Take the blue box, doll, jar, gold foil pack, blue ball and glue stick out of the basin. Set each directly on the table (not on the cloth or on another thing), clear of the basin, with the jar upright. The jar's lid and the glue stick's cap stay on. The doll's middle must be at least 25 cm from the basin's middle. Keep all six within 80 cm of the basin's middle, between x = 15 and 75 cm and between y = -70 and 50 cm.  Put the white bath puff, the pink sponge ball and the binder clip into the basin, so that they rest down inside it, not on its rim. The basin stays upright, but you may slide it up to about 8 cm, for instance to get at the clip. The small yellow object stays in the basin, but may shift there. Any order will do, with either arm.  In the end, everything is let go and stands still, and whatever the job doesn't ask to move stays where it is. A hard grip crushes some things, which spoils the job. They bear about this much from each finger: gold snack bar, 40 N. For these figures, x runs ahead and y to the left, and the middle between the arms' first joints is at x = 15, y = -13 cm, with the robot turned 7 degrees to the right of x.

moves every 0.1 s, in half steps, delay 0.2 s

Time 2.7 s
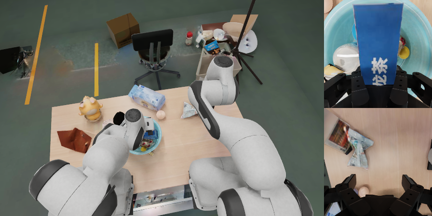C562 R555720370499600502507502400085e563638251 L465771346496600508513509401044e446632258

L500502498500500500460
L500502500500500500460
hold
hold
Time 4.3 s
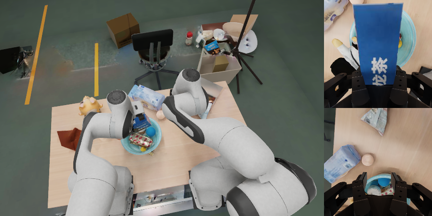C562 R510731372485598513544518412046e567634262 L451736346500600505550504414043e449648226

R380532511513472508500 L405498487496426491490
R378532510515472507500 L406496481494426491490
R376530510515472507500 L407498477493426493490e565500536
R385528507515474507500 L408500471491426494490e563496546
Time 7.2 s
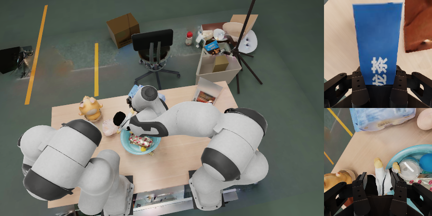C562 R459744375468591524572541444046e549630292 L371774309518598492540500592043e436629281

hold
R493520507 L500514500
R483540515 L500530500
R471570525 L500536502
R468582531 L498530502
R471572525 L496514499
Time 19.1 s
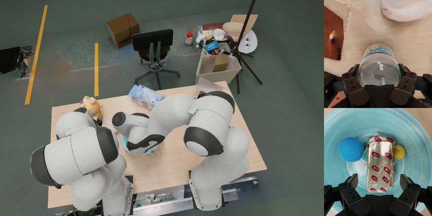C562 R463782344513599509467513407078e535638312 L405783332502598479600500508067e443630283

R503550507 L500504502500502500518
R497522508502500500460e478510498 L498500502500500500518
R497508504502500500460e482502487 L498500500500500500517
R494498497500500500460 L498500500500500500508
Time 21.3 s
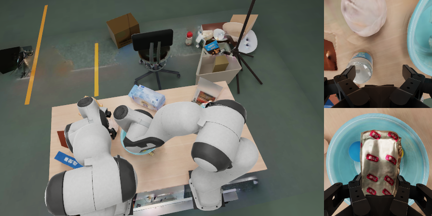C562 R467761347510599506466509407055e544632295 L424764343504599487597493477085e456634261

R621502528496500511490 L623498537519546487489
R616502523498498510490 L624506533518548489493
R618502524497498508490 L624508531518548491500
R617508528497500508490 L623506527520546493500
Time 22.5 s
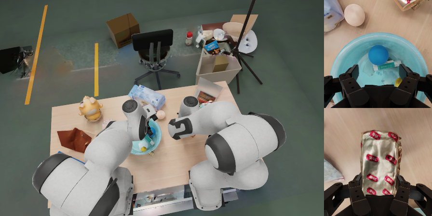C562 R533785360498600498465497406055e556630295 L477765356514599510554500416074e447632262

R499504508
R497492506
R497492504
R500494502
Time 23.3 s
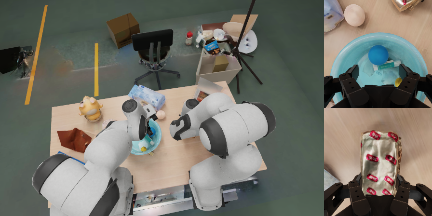C562 R534788361498600499465498406055e554632304 L477764356514599509554500416074e447631262

hold
R500514500 L502518502
R500530500 L503534505
R500536502 L507564507
R499530504 L508578510
R497514504 L510582512
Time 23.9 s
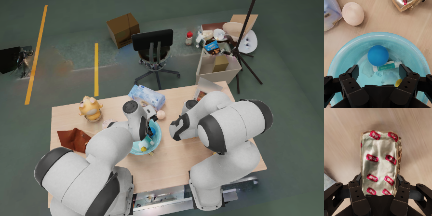C562 R534792361498600498465498406055e553633307 L478771356514599509554500416074e447631272

R498512502 L512578514
R498508502500500502523 L510560512
R500504502500500502523 L509548508
R500500502500500500523 L505522505500498500460
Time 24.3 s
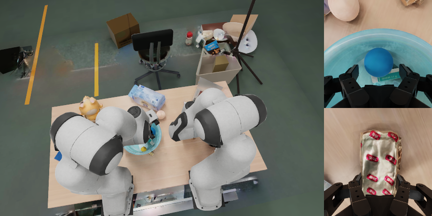C562 R534794361497600498466498406055e551634312 L480786357514599509554500416074e447632295

R500500500500500500517 L504506503500498500460
R500500500500500500509 L504498503502500500460
L502500500500500500460
L500502498500498500460
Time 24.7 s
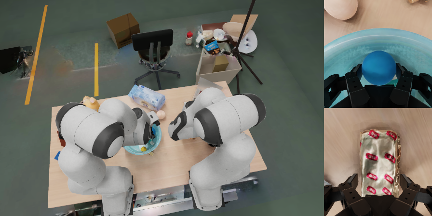C562 R534794361497600498466497406078e551634313 L480789358514599510554500416052e447634303

L500502500500498500460
L500502500500500500460
hold
R500478500 L500480500
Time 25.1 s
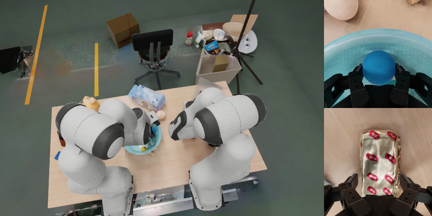C562 R534794361497600498466497406078e551634311 L480789358514599510555500416053e447634301

R500458500 L500458500
R483422493500506500500 L500414500
R464406487500510498500 L500390498
R429406479500516498500 L491376504500506500490
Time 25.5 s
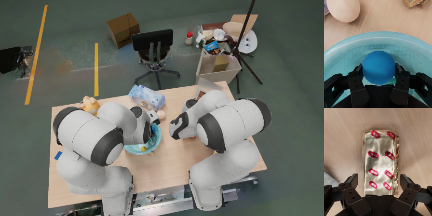C562 R533786361497600499464498407078e554632301 L480781359514599510555500416053e447632289

R411418476498522498500 L481380513498512500490
R391444472498524500500 L447424547498532500490
R383456474498526498500 L421466577498548502490
R377478471498528498472 L403508596498554502490
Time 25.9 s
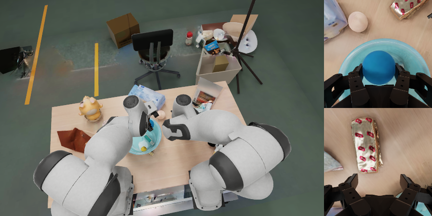C562 R516769357498600500451499413078e557630282 L476758362514599509544501410053e446631268

R375490471498530498472 L411510596498554500490
R381504474500528500474 L421512589498552500490
R389508476500524498484 L417520586498550500490
R418508483500518498493 L417540586498542498490
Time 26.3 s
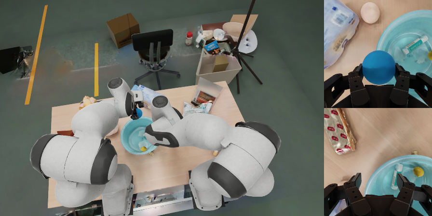C562 R490765351499600500433499425057e553630283 L457761381516599501506500400053e441631286

R439506489500514500500 L421548585499536496490
R476504498500508500500 L431562575500528498490
R492502501 L438568570500520498490
L456564551500512500490
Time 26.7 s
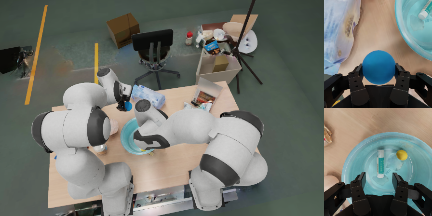C562 R477766348500600501426500433050e548630289 L439772398517599496479500402053e432636307

L468554539
L488520520
L501500508
L502488500
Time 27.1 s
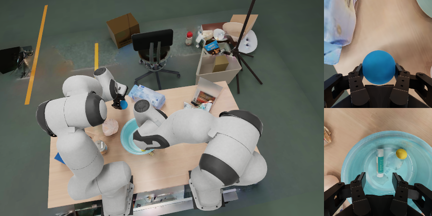C562 R478766348500600501426500433050e547630289 L432784405517598495474499403053e427643321

L502492500
L502494500
L502496500
L502496500
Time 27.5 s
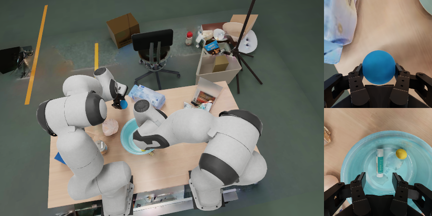C562 R478767348500600500426500433050e547630290 L432783405516599495474500403053e427643321

hold
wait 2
R498520500 L500514500
R498538500500498500500 L500530500
R498570500500496500500 L500536502
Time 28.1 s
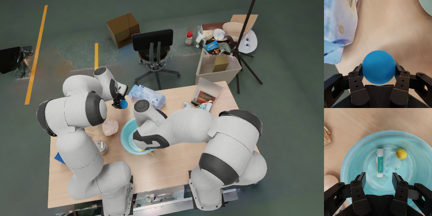C562 R477767348500600500426500433050e546631293 L433783405516599495474499403053e426644322

R500584502 L497530504
R500588502 L497514504
R501584504 L497510504
R499564506 L499508504502502500522
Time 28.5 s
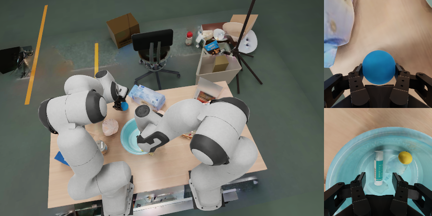C562 R477784347500600499427499431050e541635306 L433788405517598495474500403053e426645324

R497552504 L497506504502500500522
R497522504502498500460 L498502502500500500522
R501504504502498500460e481500484 L498502500500500500514
R502494502500500500460e486494475 L500502500500500500505
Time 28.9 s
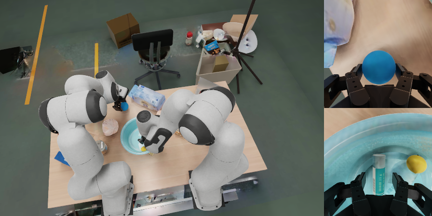C562 R477795348500600500428499431048e536640317 L433789405517598496474500404069e425646325

R499494496500500498462
R502498498500500498471
R507500505500502498479
R502500500500500500479
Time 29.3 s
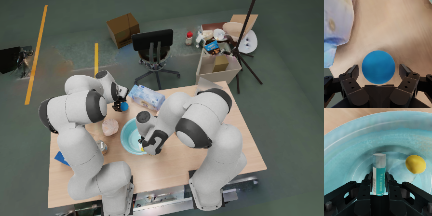C562 R477794348500600500428500431021e534640316 L433789405517598495474500404074e425646325

R497500495500500500479
hold
hold
hold
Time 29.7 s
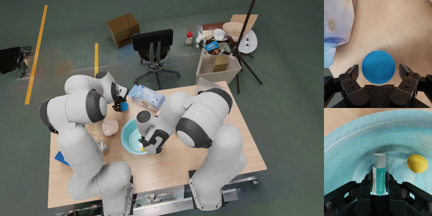C562 R477794348500600500427500431021e534640316 L433789405517598496474500404074e425646325

hold
R500476500 L496480501
R500454500 L491460502
R500410500 L496422491500496502500
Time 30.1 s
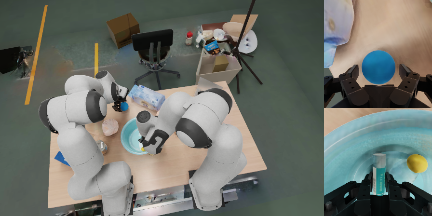C562 R477793348500600500427500431021e536638312 L432789406517598496474500403074e426644323

R500390498 L506402479498494502500
R501372496 L534408447497484506500
R501370496 L554424425497474508500
R528382493498490500490 L570452405500470512500
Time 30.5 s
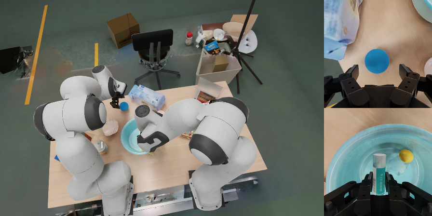C562 R477772348500600501427500431021e545632296 L433771402515599496480499402074e430638311

R553394489498480500490 L573462403500468512500
R597448481498466500490 L571480403500466510460
R620492475500456500490 L573490403502464511460
R631532475500454500490 L570500407502466511460
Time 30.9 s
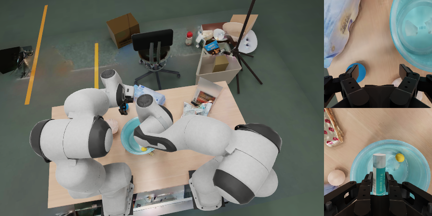C562 R487751347500600500439500421021e560631275 L448763383508600497504497400070e439631290

R624534480502456502490 L565504412502470511460
R583568489502470500490 L548504438503478507470
R552604493502482500490 L535502455503484505480
R516628501502492500490 L514500478500492502490
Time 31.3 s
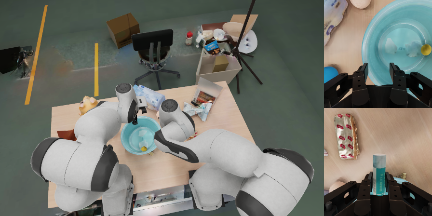C562 R513763341500600500466500406021e566632270 L462764365500600500527500404025e445630275

R501620506 L503498492
R495588507
R495564503
R497524506
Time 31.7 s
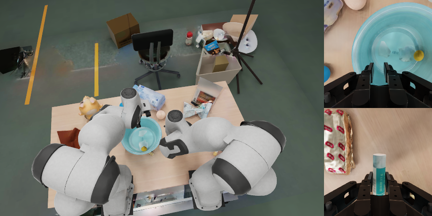C562 R514784341500600499468499405021e555630285 L463764363500600500529500404020e446630271

R497506504
R496496501
hold
hold
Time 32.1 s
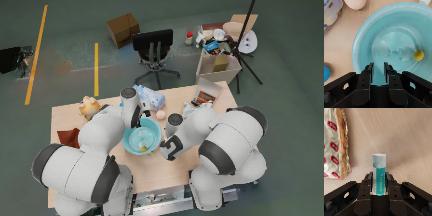C562 R514788342499600500468500405021e550630294 L463764363500600500529500404020e446630271

hold
hold
hold
R500514500 L502520500
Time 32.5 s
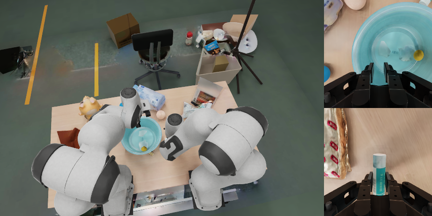C562 R514787342499600500468500405021e549631296 L463764363500600500529500404020e446630273

R500530500 L502538500500498500500
R500536502 L500570502502496500500
R499530504 L497586506
R499514504 L496580511502496500500
R500512500 L496564520
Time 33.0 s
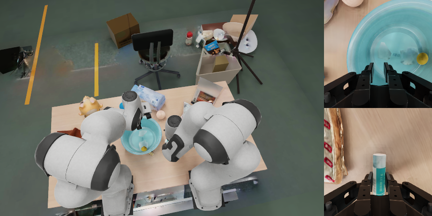C562 R514793342500600500468500405021e547632303 L463776362500600500530500405020e444631284

R498506500500500500523 L490528535
R496504499500500500523 L486510542
R498500502500500500523 L485498548
R500502500500500500515 L486500544
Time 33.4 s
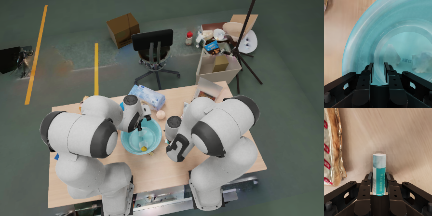C562 R514794342500600500468500405033e547633306 L461784370500600500532500405020e440633301

R500502500500500500507 L488502545
L484502544
L484502542
L487502538
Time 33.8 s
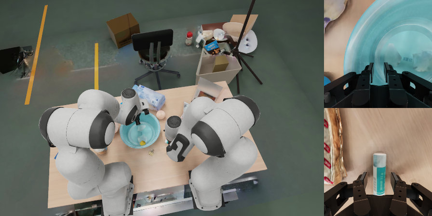C562 R514794342500600501468501405044e547633307 L458784377500600500532500405020e437635305

L494500523
L499500508
hold
hold
